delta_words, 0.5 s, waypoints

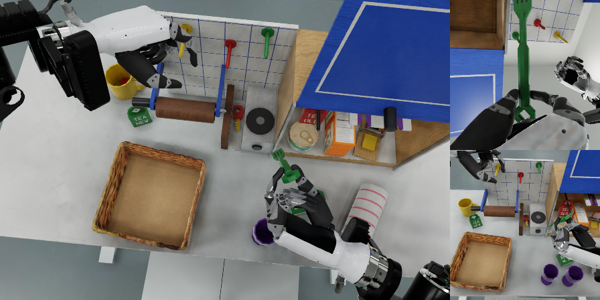R 96 482 137, -20 -13 97, -97 14 -19, 11, tips -3 147 195, -4 162 211, -19 118 166, -41 124 160, -62 131 156. L -55 455 278, 67 70 -24, 60 -32 74, 32, tips 13 118 202, 14 169 216, 27 115 170, 49 119 164, 70 124 158. Camera 757, 1 95 32, 100 -1 0

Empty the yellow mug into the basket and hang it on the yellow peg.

R right 66 down 30 near 17 cw 7 tipright 9 close 11t500500500 L left 63 down 18 away 25 tipnear 4 ccw 13 tipright 2 open 17t500496501i500505500
